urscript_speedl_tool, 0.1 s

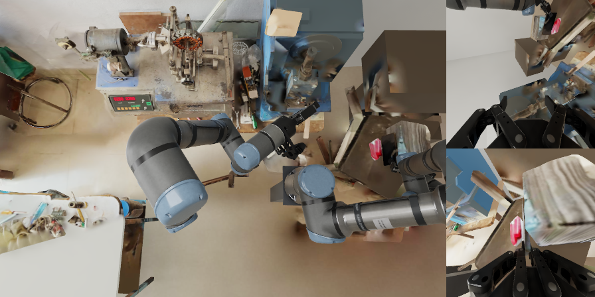R 728 1374 228, -26 74 62, 94 35 -3, 10. L 255 954 343, 73 30 61, -37 93 -1, 87. Camera 1434, -4 98 21, 100 4 0

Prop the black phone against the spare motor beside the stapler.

speedl(in_tool([-0.006, 0.004, 0.007, 0.05, 0.00, 0.04]), a=5) # right
rq_move(254) # right
speedl(in_tool([0.000, 0.000, 0.000, 0.00, 0.00, 0.00]), a=5) # left
rq_move(0) # left
